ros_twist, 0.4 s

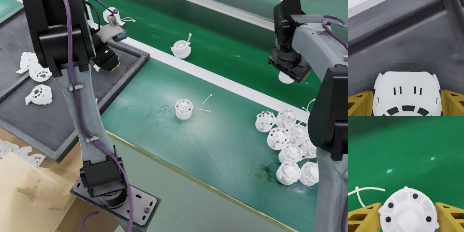R 519 -53 75, 45 -21 -87, -37 -93 3, 48. L 362 476 32, 33 -17 -93, -46 -89 0, 62. Camera -133 8 698, 49 24 -84, 43 -90 0

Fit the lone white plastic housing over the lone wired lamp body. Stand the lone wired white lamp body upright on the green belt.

right_twist: {linear: {x: 0.000, y: 0.000, z: -0.028}, angular: {x: 0.00, y: 0.01, z: 0.00}}
right_gripper: {position: 0.042}
left_twist: {linear: {x: 0.000, y: -0.001, z: -0.003}, angular: {x: 0.00, y: 0.00, z: 0.00}}
left_gripper: {position: 0.055}
